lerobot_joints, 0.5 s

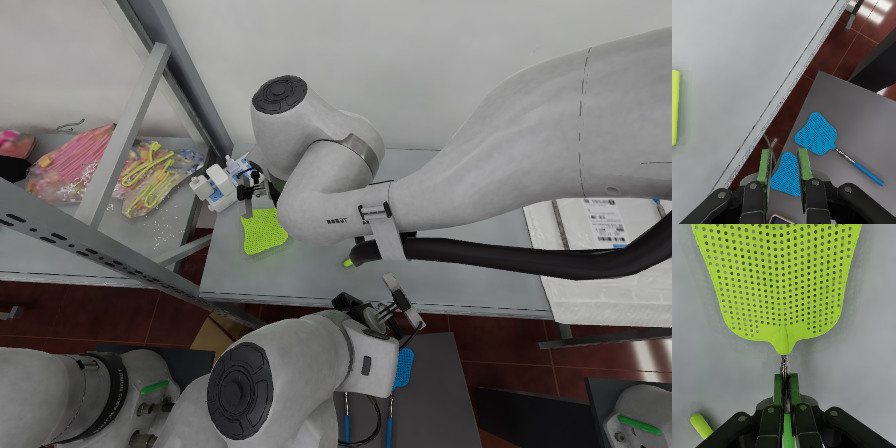R joints 50 50 14 -78 -13 128 -37, 356 173 46, 0 2 -100, 96 28 1, 9. L joints 6 -63 -103 -151 -110 144 45, 139 21 73, 28 -40 -87, -81 -58 0, 27. Camera 66 71 654, 42 6 -91, 7 -100 -3
{"right_j1.pos": 50.3, "right_j2.pos": 50.1, "right_j3.pos": 14.4, "right_j4.pos": -78.4, "right_j5.pos": -13.1, "right_j6.pos": 127.7, "right_j7.pos": -36.8, "right_grip.pos": 10, "left_j1.pos": 6.0, "left_j2.pos": -63.3, "left_j3.pos": -103.2, "left_j4.pos": -150.8, "left_j5.pos": -110.3, "left_j6.pos": 144.0, "left_j7.pos": 45.5, "left_grip.pos": 30}

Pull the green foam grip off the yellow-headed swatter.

{"right_j1.pos": 60.1, "right_j2.pos": 47.3, "right_j3.pos": 1.4, "right_j4.pos": -79.7, "right_j5.pos": -0.9, "right_j6.pos": 127.1, "right_j7.pos": 30.8, "right_grip.pos": 0, "left_j1.pos": 6.0, "left_j2.pos": -63.3, "left_j3.pos": -103.2, "left_j4.pos": -150.8, "left_j5.pos": -110.3, "left_j6.pos": 144.0, "left_j7.pos": 45.5, "left_grip.pos": 29}
